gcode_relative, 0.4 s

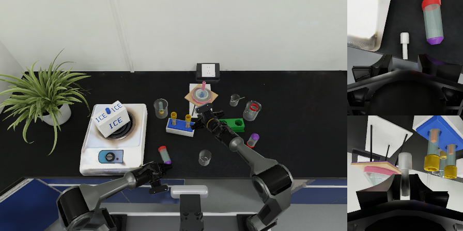R 456 -104 175, 77 24 -59, -40 91 -15, 11. L 218 123 95, 37 8 -92, 23 -97 1, 43. Camera -117 17 998, 57 1 -82, 0 -100 -2

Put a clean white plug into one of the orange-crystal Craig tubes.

T1 G91 G1 X17.4 Y41.2 Z35.6 A10.7 B12.4 C1.1 S0.6
T2 G91 G1 X0.0 Y0.0 Z0.0 A0.0 B0.0 C0.0 S42.2
